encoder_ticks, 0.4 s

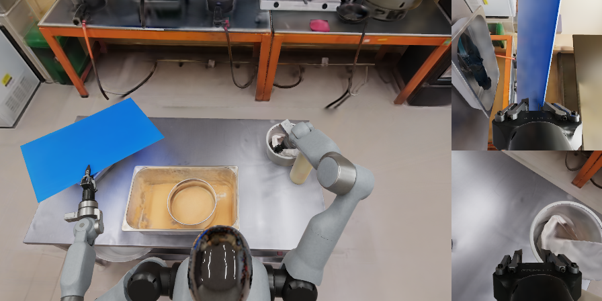R joints -109 -73 38 84 124 -26 -22, 625 -252 205, 37 15 -92, 57 -81 10, 38. L joints 120 -39 -72 -105 -154 -6 9, 479 630 243, 96 27 1, -1 1 100, 16. Camera -94 -15 1304, 54 2 -84, 2 -100 0
811,1217,2485,3006,3463,1751,1793,38,3412,1600,1228,849,292,1983,2155,16

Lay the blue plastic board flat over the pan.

811,1217,2485,3006,3463,1751,1793,38,3264,1586,1398,988,362,1994,2227,0
